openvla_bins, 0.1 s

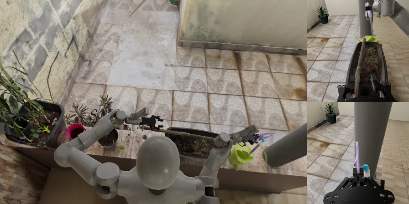R 626 207 1137, 95 -3 30, 20 81 -55, 4. L 47 135 1187, 96 14 24, 1 85 -53, 34. Camera 1454, 2 -54 -84

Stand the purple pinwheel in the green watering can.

127 133 135 128 128 128 0 128 128 128 128 128 128 126
